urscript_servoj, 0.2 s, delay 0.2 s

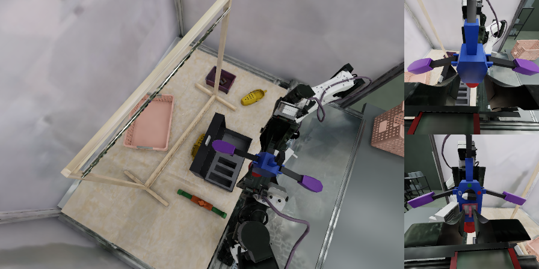R joints 53 51 48 25 -38 14, 86 3 410, -7 95 30, 100 7 1, 23. L joints -45 49 77 -35 41 4, 85 65 418, 7 -99 -8, -100 -7 0, 62. Camera 206 209 1007, 14 -27 -95, -89 -46 0
servoj([0.9337, 0.8818, 0.8361, 0.4341, -0.6684, 0.2476]) # right
rq_move(189) # right
servoj([-0.7778, 0.8571, 1.3472, -0.6050, 0.7141, 0.0622]) # left
rq_move(76) # left

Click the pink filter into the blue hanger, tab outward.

servoj([0.8263, 0.8357, 0.9544, 0.1506, -0.7959, 0.2011]) # right
rq_move(186) # right
servoj([-0.7819, 0.8521, 1.3443, -0.6022, 0.7159, 0.0624]) # left
rq_move(193) # left
